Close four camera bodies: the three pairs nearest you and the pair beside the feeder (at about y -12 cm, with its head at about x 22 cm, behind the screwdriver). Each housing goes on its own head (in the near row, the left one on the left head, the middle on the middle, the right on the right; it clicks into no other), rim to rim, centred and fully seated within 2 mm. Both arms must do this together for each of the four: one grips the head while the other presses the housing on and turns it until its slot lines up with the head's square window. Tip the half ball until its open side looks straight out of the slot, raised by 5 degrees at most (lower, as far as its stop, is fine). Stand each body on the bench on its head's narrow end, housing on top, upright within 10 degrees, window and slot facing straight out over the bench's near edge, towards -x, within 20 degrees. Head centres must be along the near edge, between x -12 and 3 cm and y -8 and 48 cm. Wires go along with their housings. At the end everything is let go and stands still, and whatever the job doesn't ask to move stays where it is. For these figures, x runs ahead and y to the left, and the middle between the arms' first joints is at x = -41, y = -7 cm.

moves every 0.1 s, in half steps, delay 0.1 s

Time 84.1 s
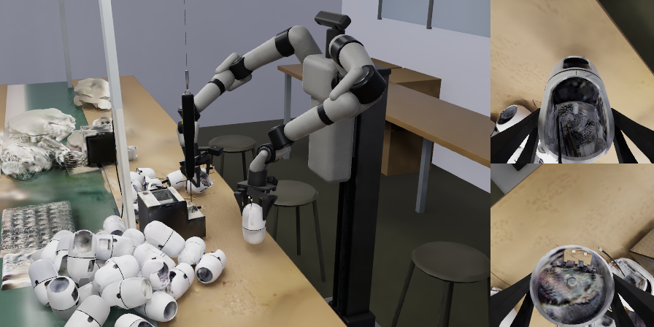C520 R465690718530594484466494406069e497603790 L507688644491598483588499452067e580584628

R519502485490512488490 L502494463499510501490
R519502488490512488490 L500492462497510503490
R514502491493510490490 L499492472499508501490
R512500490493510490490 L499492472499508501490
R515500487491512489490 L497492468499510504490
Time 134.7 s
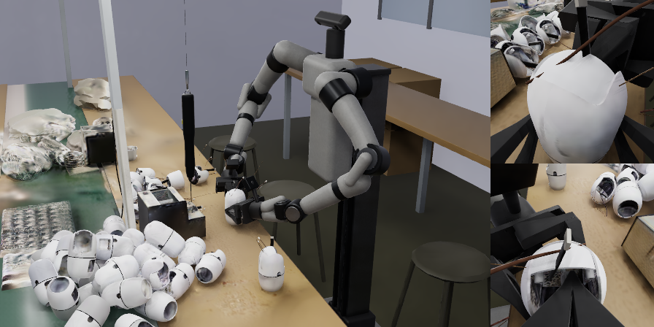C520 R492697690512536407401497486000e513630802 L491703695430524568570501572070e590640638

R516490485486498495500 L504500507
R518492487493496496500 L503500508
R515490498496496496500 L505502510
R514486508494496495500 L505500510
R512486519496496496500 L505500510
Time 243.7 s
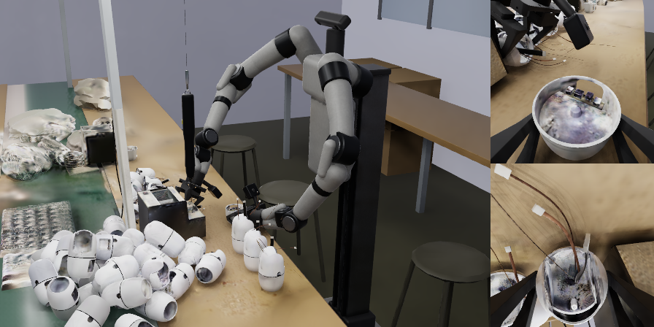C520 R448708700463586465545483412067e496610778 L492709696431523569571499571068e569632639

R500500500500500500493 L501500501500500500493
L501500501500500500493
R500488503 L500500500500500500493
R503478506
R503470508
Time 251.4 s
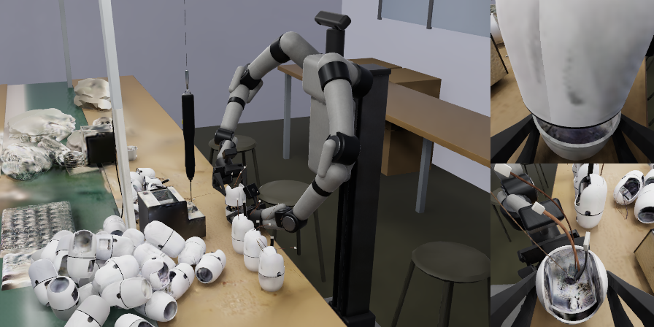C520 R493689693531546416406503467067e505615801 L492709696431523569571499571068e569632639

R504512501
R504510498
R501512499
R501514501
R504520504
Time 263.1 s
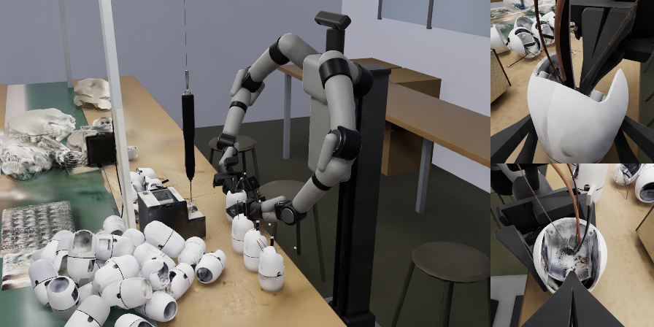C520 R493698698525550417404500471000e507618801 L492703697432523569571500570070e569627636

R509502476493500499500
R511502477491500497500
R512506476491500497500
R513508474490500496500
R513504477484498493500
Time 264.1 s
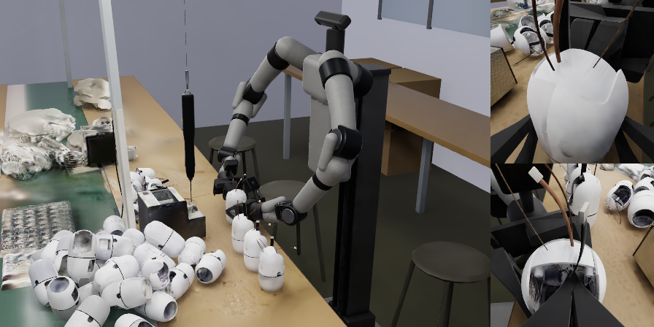C520 R493697690526532409404498472000e508628797 L492703695431524568570501571070e569626636

R513490498496498496500 L502500507
R510484507494498497500 L502500507
R506484517496496496500 L502500507
R501486525
R494492530501500499500 L498500493
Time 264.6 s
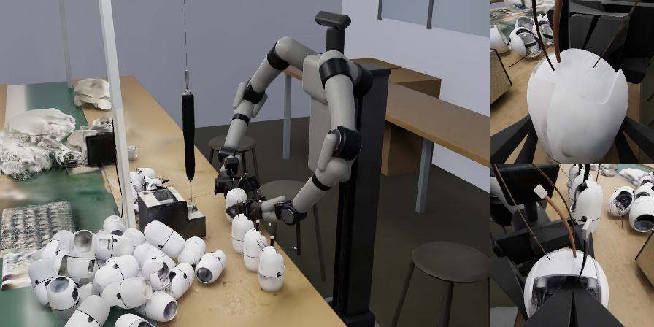C520 R494696691527530408404499471000e509628798 L492703697431523569571500570070e569627636

R494488530504500501500 L498500493
R492486529504498501500 L498500496
R487486532506500503500 L498500496
R488488533507500501500
R495490523
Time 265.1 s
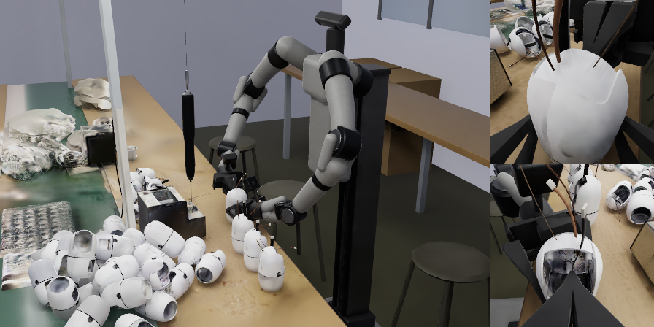C520 R493694697527533410404499471000e509623802 L492703697431523569571500570070e569627636

R494486519506500503500
R496480516507498501500
R494478519509498503500
R489480517509500503500
R495482517507500501500
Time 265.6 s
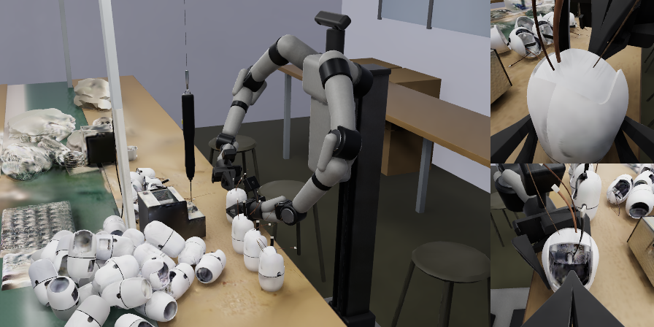C520 R492692702527540412405499470000e509617805 L492703697431523569571500570070e569627636

R495482514
R493484513504502501500
R496488510
R496486507503500500500
R495486509503500500500
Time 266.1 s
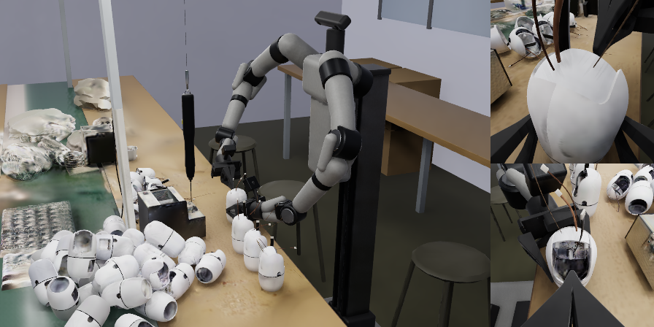C520 R491689704526544414405499470000e509612807 L492703697431523569571500570070e569627636

R497486509504500501500
R497488509
R499488507503500500500
R497488509
R499486507503500500500
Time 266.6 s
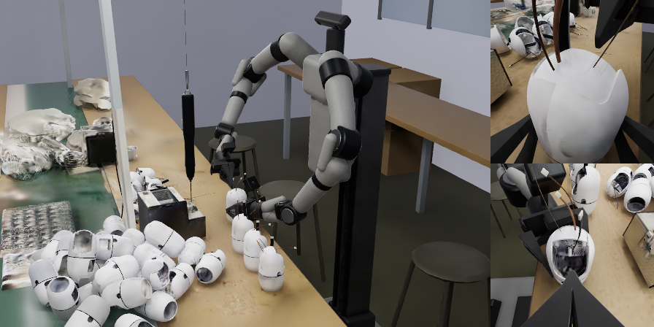C520 R490687706526546415405499470000e509609808 L492703697431523569571500570070e569627636

R497486509504500501500
R497486509
R496486507503500500500
R497488509503502500500
R499486507503500500500
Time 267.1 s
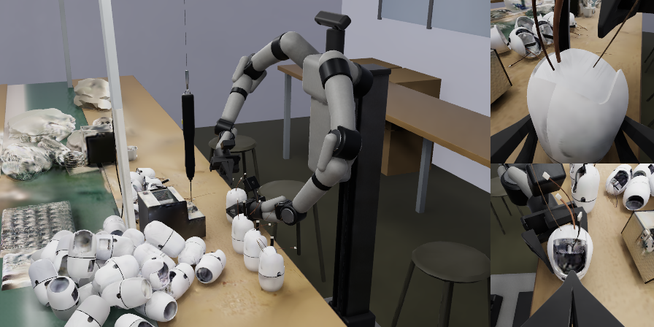C520 R490686707525549417405499470000e509606809 L492703697431523569571500570070e569627636

R499490504
R500494503
R501494501
R501494501
R501494501
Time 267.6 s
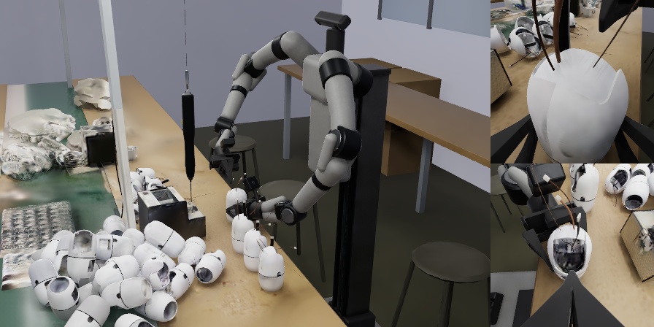C520 R489685708525550417404499470000e509605809 L492703697431523569571500570070e569627636

R501496501
hold
hold
hold
R498498511 L500500500501500499521
R494494521 L500500500500500500521
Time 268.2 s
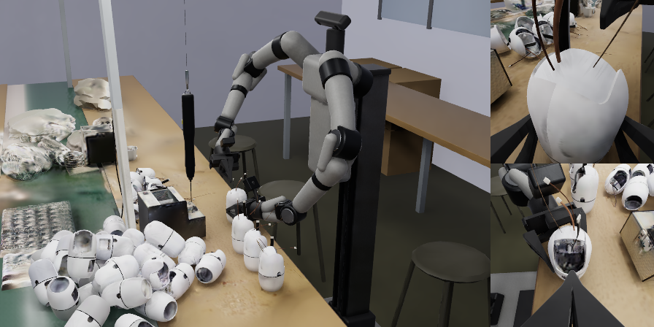C520 R489684708525550417404499470000e510604810 L492703697431523569571500570072e569627636

R488494530 L500500500500500500516
R487492529
R487492526
R485492527
R483492530
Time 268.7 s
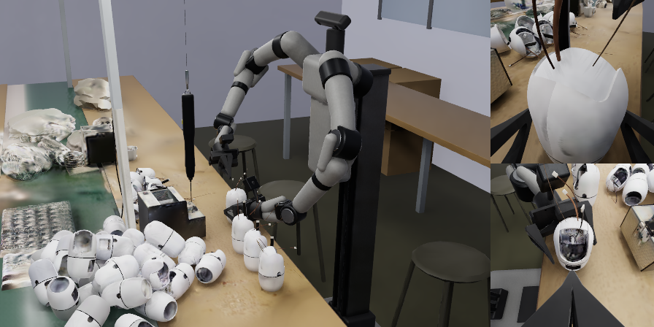C520 R488683714526550418405500470000e511601812 L492703697431523569571500571089e569627636

R481494532
R481494532
R483494530
R483492530
R483492530
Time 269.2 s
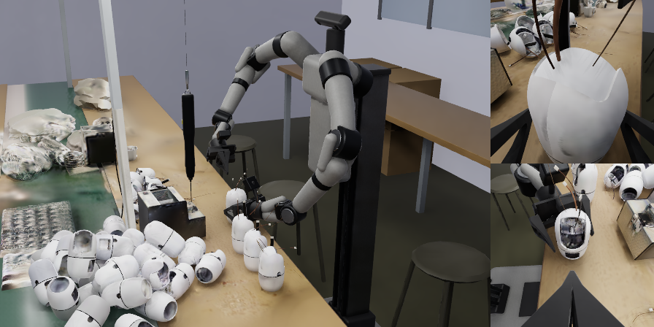C520 R486682721526550418405500470000e513599814 L492703697431523569571500571089e569627636

R487494520
R487496520 L505496494
R487492523 L512492490
R481492532 L518490484
R481494532 L519492482
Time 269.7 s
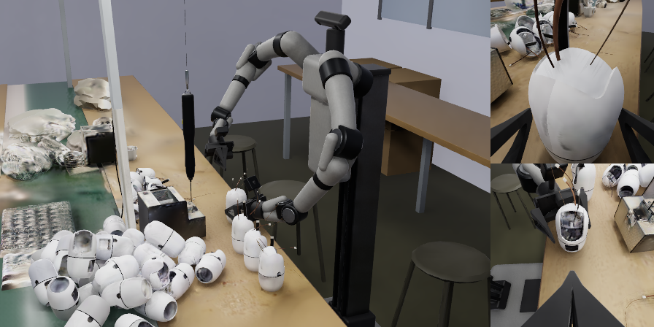C520 R484680727526550418405500470000e514596816 L493703696431524569571500571089e570626635

R483494530 L516488482
R485494530 L516488485500502500500
R484494532 L518486487
R488496522 L512490490
R489496520 L508486491497502497500
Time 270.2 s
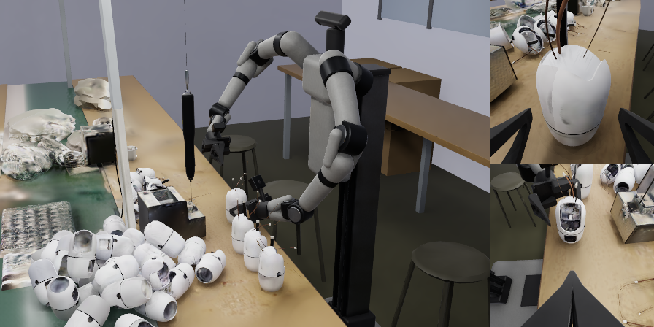C520 R481679734526550418405500470000e516594817 L497701692432525569571500570089e572622633

R489494523 L510482493493504493500
R484494532 L508478488488506489500
R483494533 L508480483485506489500
R487496529 L507480484488504492500
R492498517 L504478487484506488500
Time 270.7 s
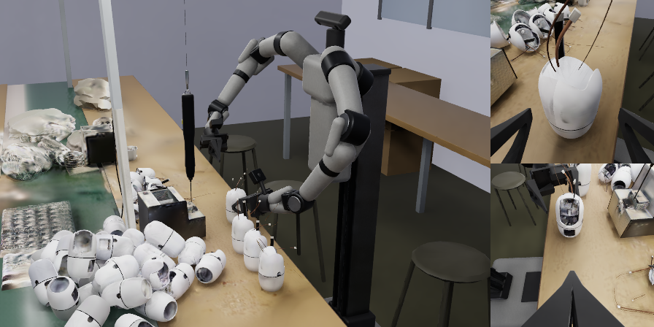C520 R478677739526550418405500470000e517593818 L499696690436534569574500567089e573613630

R496502507 L505476491481508482500
L500470492481508485500
L494470489478508485500
L500474492475510480500
L498474496481508485500
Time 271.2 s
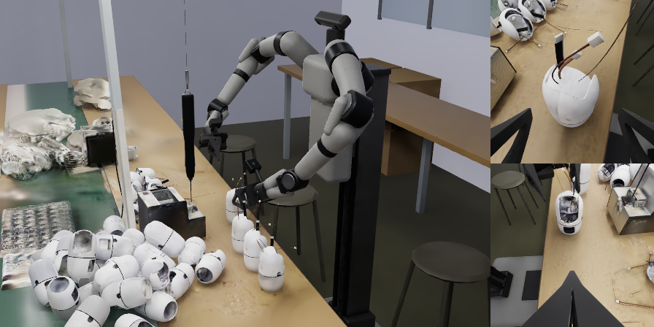C520 R478677741526551418405500470000e517592818 L500691689447554566578500562089e573600629

L493472496478508485500
L500480497472510480500
L496472504468512478500
L488470507468512481500
L491476516470514480500
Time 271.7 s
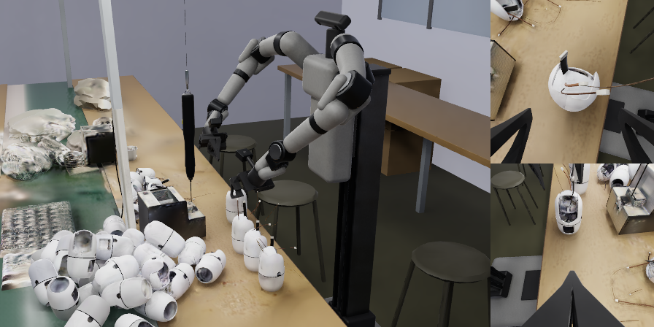C520 R477677741525551418404499470000e517592818 L499686687463576553583501556089e571588630

L492484514468514478500
L489484517468514481500e451486520
L487484523468514481500e444492525
L487486523470514483500
L491492522470512483500
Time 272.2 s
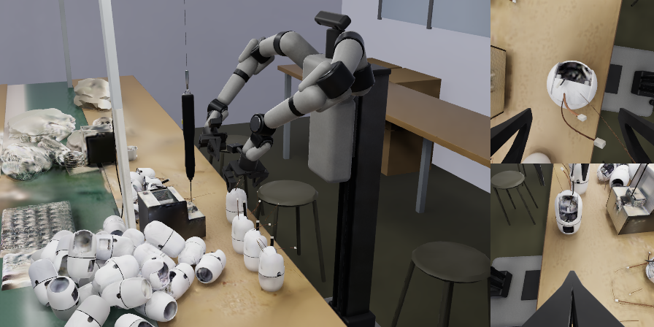C520 R477677741525551418404499470000e517592818 L498683690483593531588500547089e559582635

L488494510478508491500
L489494512480506492500
L492498509477506489500
L488496510478508491500
L489496517483508492500
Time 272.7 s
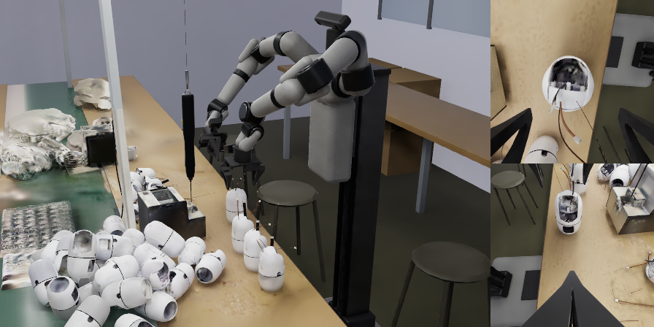C520 R477677741525551418404499470000e517592818 L497683693495599512591500540089e547582643

L493498510480504492500
L493500510481504494500
L491498513484506493500
L489498509484506493500
L492500509484504493500
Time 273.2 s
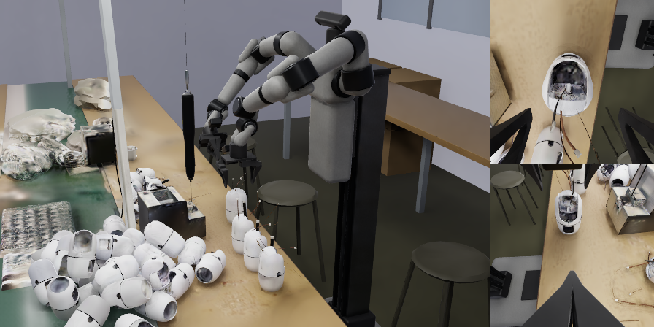C520 R477677741525551418404499470000e517592818 L496683695502600496593500536089e538582652

L495500509483504495500
L496502507481506494500
L499502507487504493500
L499502507487504493500
L496502502484504493500
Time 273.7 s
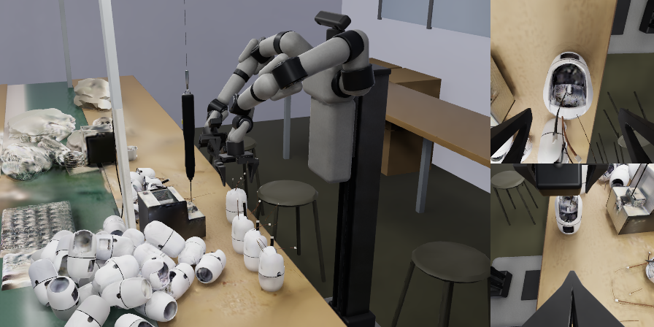C520 R477677741525551418404499470000e517592818 L495683698506598484595499532089e532583660

L495502506481506494500
L495500506486504495500
L496500502493502499500
L497500494e498488514
L498500493e499488510
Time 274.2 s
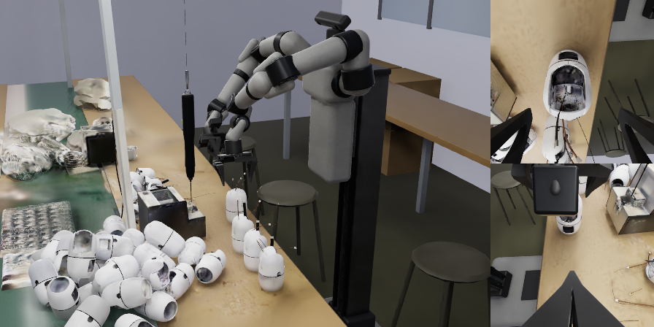C520 R477677741525551418404499470000e517592818 L495683699510596474595498530089e528583667

L496500496
L494500503
L496500502
L496498502
hold
hold
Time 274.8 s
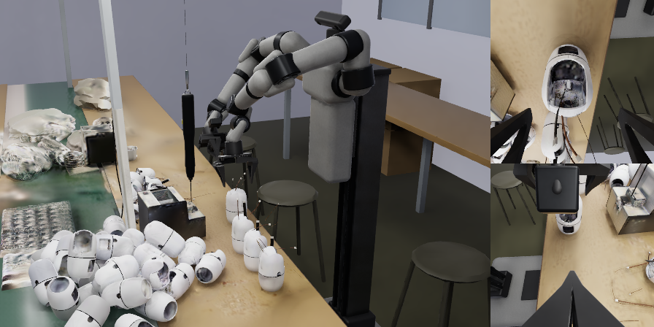C520 R477677741525551418404499470000e517592818 L495683698510596473595498530089e528582668

hold
hold
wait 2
L494518495500506500500
L490536490499512501500
L497530489497510500500
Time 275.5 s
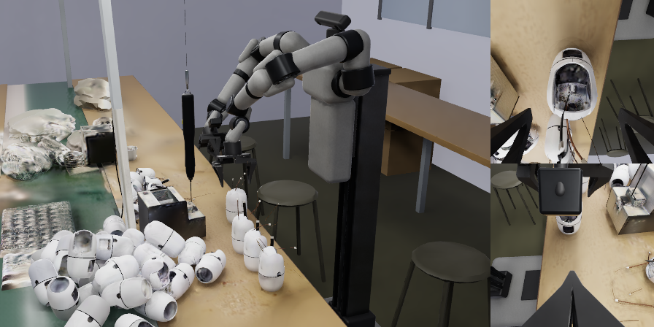C520 R477677741525551418404499470000e517592818 L493685698507596473596500528089e528582669

L507528493
L505528494
L507532490
L507528493
L506522497
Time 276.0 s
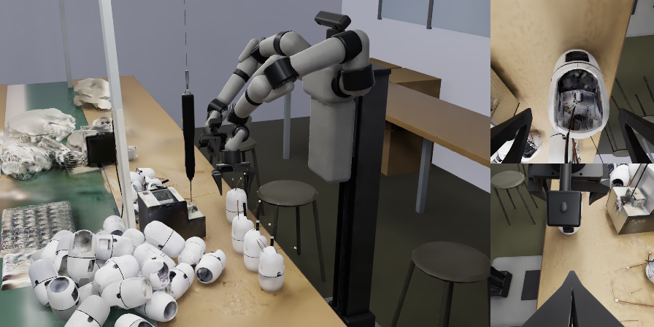C520 R477677741525551418404499470000e517592818 L493691695507596472597500525089e527585669

L505518494
L504516493
L503516494
L503516494
L504514496
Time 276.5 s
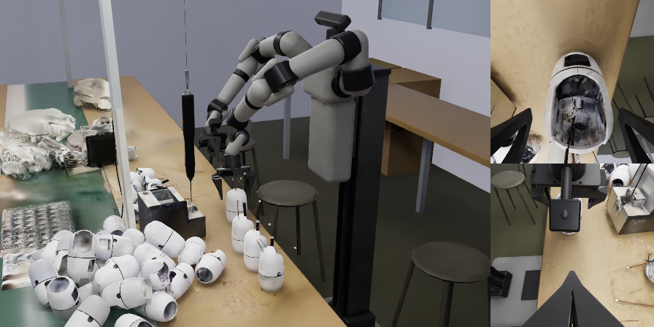C520 R477677741525551418404499470000e517592818 L493694695508596473597500526089e527588669

L504512496
L503510497
L503508497
L503504497
L503504497
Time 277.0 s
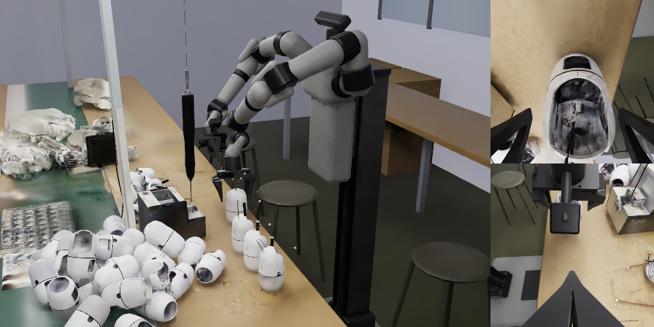C520 R477677741525551418404499470000e517592818 L493695694508596473597500526089e527589669

L503504497
L504504498
hold
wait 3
L500500500500502500493
L500500500500500500493
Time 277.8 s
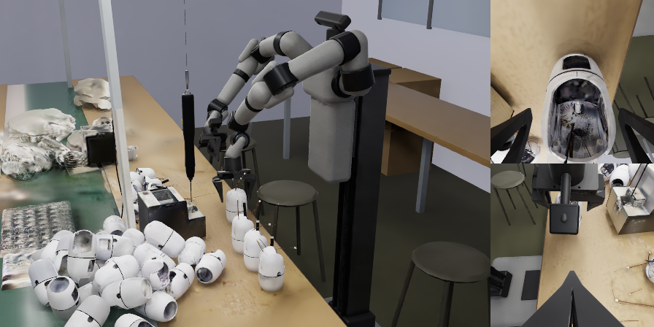C520 R477677741525551418404499470000e517592818 L493696694507596472597500525088e527589669

L500500500500500500486
L500498500501500499486
L500498500500500500486
L499500501500500500486
L501500501499500499486
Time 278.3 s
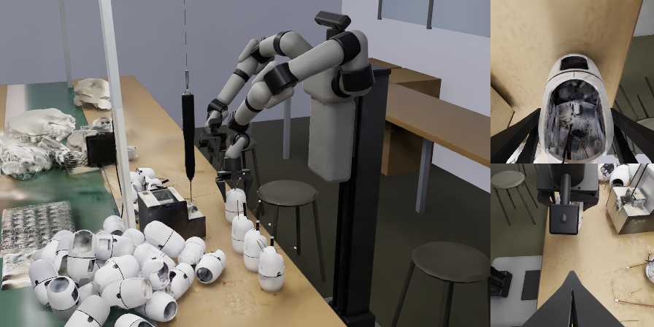C520 R477677741525551418404499470000e517592818 L493696694507596472597500524068e527589669

L500498500499500499486
L500498500500500500493
L501500499500500500493
L501490499500500500493
L500480500
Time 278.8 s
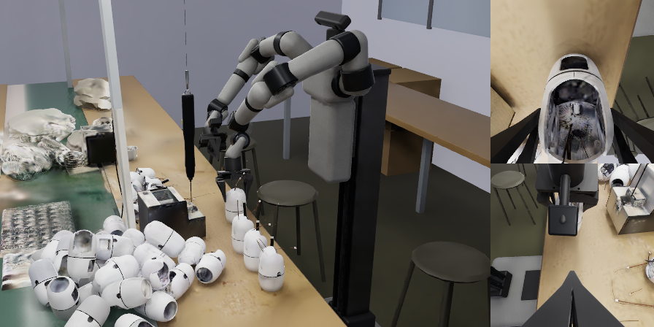C520 R477677741525551418404499470000e517592818 L493696695507596472597500524067e527588669

L499466499
L500458497
L496454493500508500490
L495458487500518500490
L494474478500532500490
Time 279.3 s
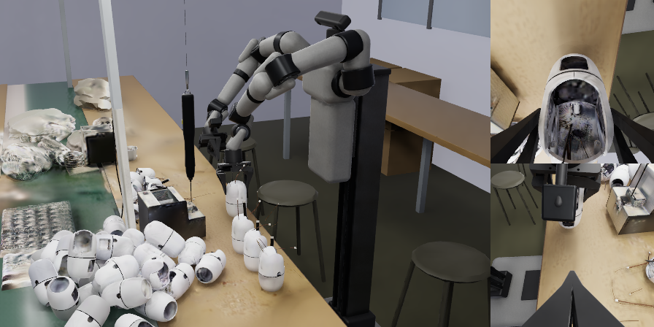C520 R477677741525551418404499470000e517592818 L494688694506596472598499519067e528582668

L498488470500538500490
L498494470500540500490
L496494475500540500490
L495496473499540501490
L495496473500538500490
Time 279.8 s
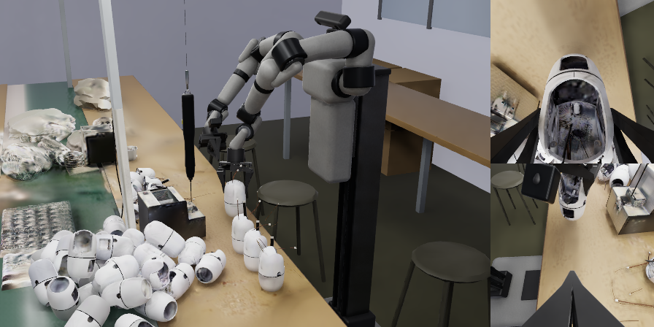C520 R477677741525551418404499470000e517592818 L493687688497596472599499486067e533571668

L498496473500538500490e522482479
L496496472500540500490e523484475
L502500472500540500490
L502500472500538500490
L496496477500540500490
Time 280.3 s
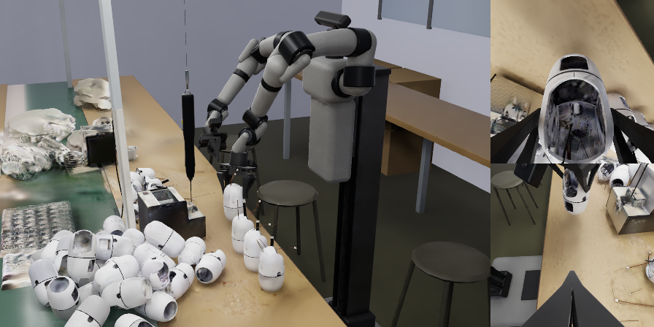C520 R477677741525551418404499470000e517592818 L493687681488596474588498452067e538567664

L492496479501540501490e523494472
L492496473501540501490e526498464
L496498469501536501490
L501502476501538499490
L496500475501540501490e522502471
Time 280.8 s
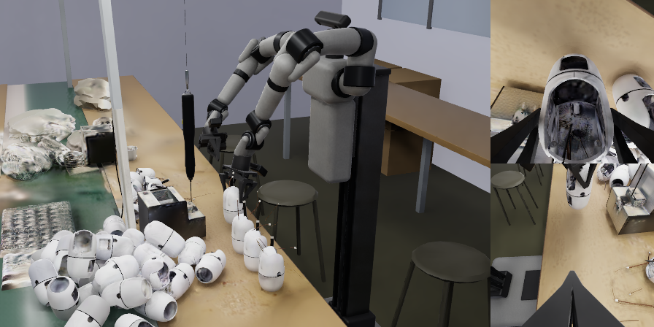C520 R477677741525551418404499470000e517592818 L493688676480596481566498425067e543565659

L488496472500540503490e524506465
L493500472501536501490
L499514480503532500490
L499520483501526501490e509524473
L500516489500514500490e513526466
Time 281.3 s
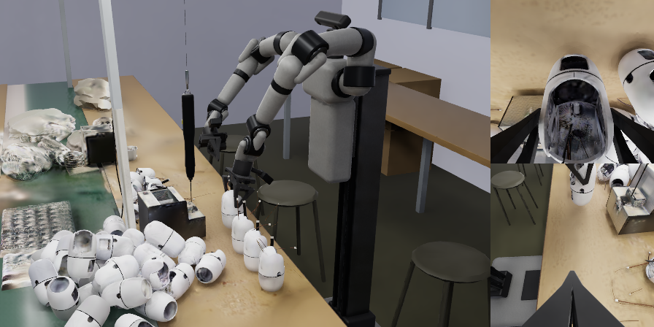C520 R477677741525551418404499470000e517592818 L491688670474596488537499407067e546566655

L501516499
L501514499
L497512503
L494510500e512526473
L494510500e516528468
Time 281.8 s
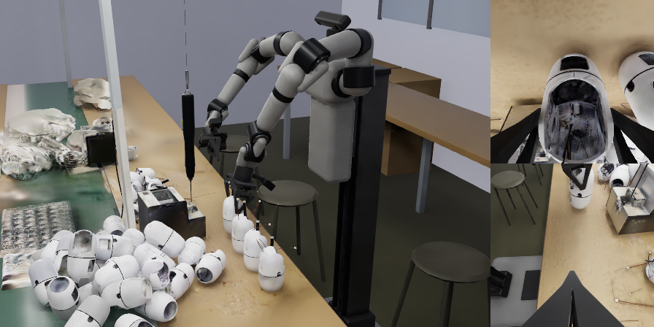C520 R477677741525551418404499470000e517592818 L491692669474596490533499406067e546571651

L500510497
L510516498
L506512503
L501506501e507512487
Le508508488
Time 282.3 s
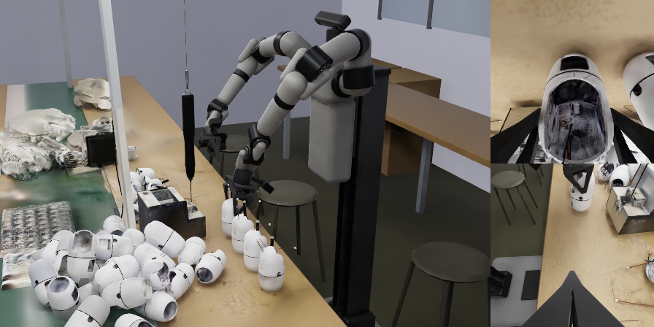C520 R477677741525551418405499470000e517592818 L491695669473596490534500406067e548575647

hold
hold
hold
hold
hold
hold
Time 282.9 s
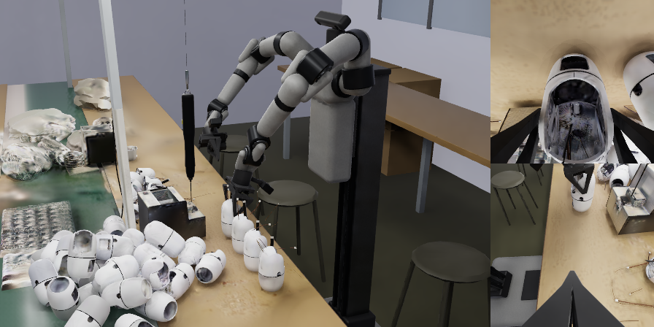C520 R477677741525551418405499470000e517592818 L491695669473596490534500406067e548576646

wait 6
L500498500500502500524
L500500500500502500524
L501500501500500500518
hold
hold
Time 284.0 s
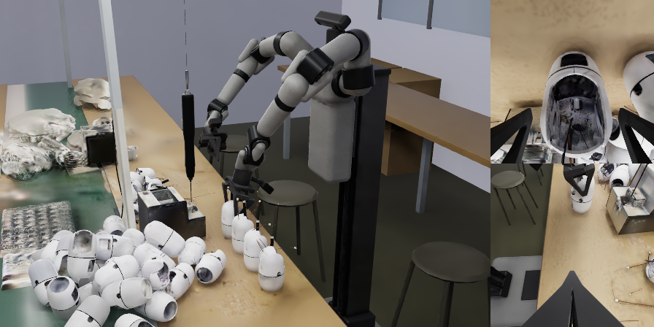C520 R477677741525551418405499470000e517592818 L491695669474596490533500406089e549576646

hold
hold
L503478500
L507458501
L508438500
L513432498e545458490
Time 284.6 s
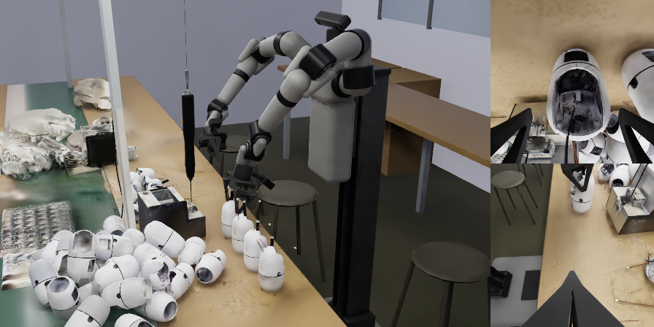C520 R477677741525551418405499470000e517592818 L492690670473596491533500406089e551572646

L513430501e549460488
L513432501
L513436498
L510436501
L504462501
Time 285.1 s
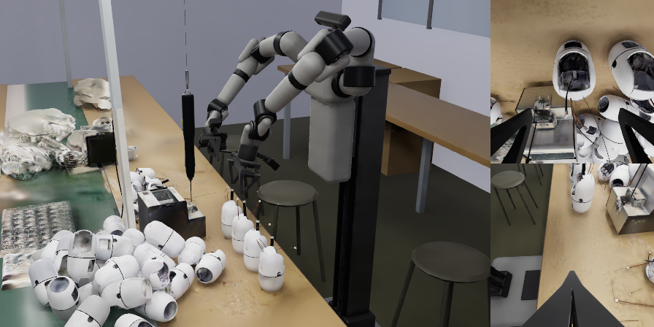C520 R477677741525551418405499470000e517592818 L495674671474596490533499406089e561563645

L501486499
hold
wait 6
R500500500500500500540
R500500500500500500540
R500500500500500500540
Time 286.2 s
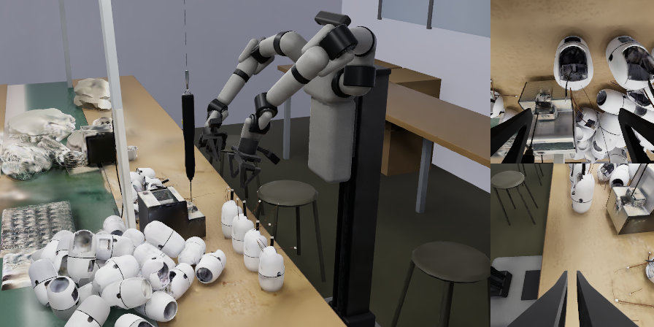C520 R477677741525551418405499470019e517592818 L495670671473596490533499406089e563560645

R500500500500500500540
R500500500500500500540
R500500500500500500534
R500498500500500500517
R500500500500500500506
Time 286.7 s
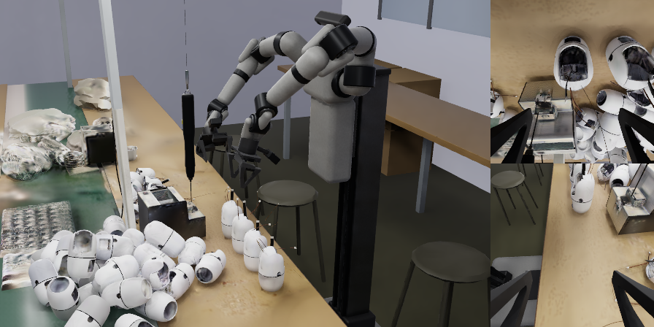C520 R477677741525551418405499470086e517592818 L495670671473596490533499406089e563560645

hold
hold
hold
hold
hold
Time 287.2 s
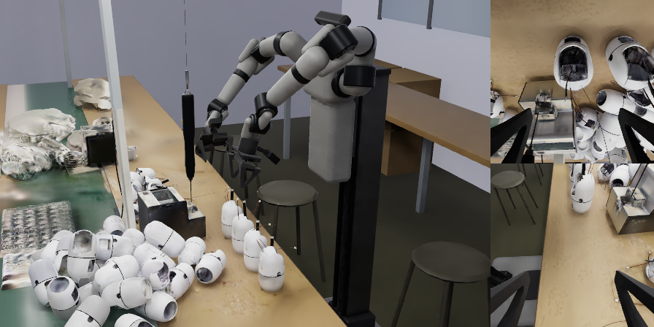C520 R477677741525551418405499470089e517592818 L495670671473596490533499406089e563560645

hold
hold
hold
hold
hold
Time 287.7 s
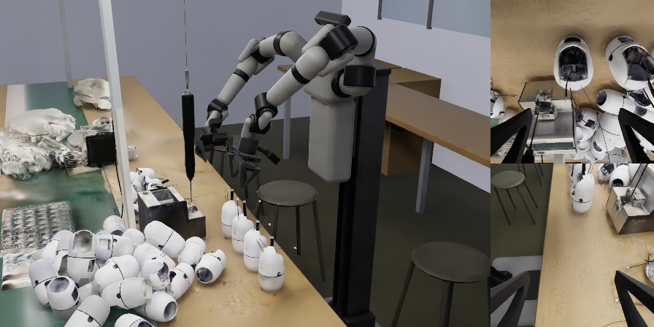C520 R477677741525551418405499470089e517592818 L495670671473596490533499406089e563560645

hold
hold
hold
hold
hold
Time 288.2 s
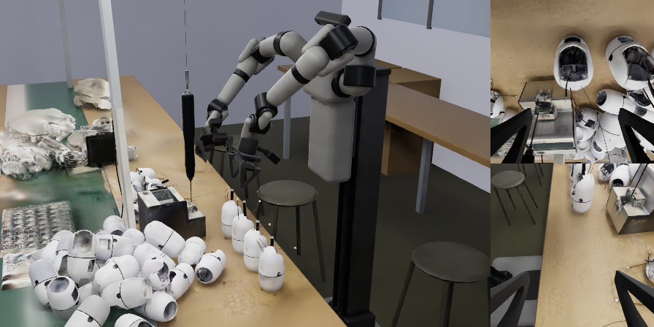C520 R477677741525551418405499470089e517592818 L495670671473596490533499406089e563560645

done
